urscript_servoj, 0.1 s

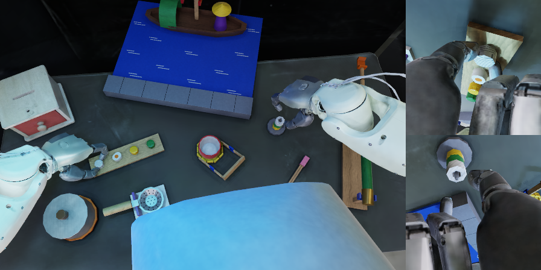R joints 66 -57 12 96 -115 25 -8, 477 -212 87, 0 0 -100, -98 -19 0, 34, tips -44 -74 199, -40 -115 198, -20 -77 98, -1 -80 91, 17 -86 81. L joints 36 -67 37 83 -127 6 25, 414 310 20, -7 -20 -98, 95 -33 0, 21, tips -44 83 194, -43 112 194, -20 75 101, 0 78 94, 18 84 83. Camera 173 44 791, 36 -4 -93, -11 -99 0
servoj([1.1444, -0.9987, 0.2181, 1.6730, -2.0141, 0.4348, -0.1407]) # right
rq_move(164) # right
set_thumb([-0.044, -0.074, 0.199]) # right
set_index([-0.040, -0.115, 0.198]) # right
set_middle([-0.020, -0.077, 0.098]) # right
set_ring([-0.001, -0.080, 0.091]) # right
set_little([0.017, -0.086, 0.081]) # right
servoj([0.6292, -1.1679, 0.6384, 1.4527, -2.2188, 0.1034, 0.4403]) # left
rq_move(199) # left
set_thumb([-0.044, 0.083, 0.194]) # left
set_index([-0.043, 0.112, 0.194]) # left
set_middle([-0.020, 0.075, 0.101]) # left
set_ring([0.000, 0.078, 0.094]) # left
set_little([0.018, 0.084, 0.083]) # left

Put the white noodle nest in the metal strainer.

rq_move(157) # right
set_index([-0.040, -0.114, 0.198]) # right
servoj([0.6467, -1.2465, 0.6712, 1.5544, -2.1687, 0.1720, 0.4354]) # left
rq_move(255) # left
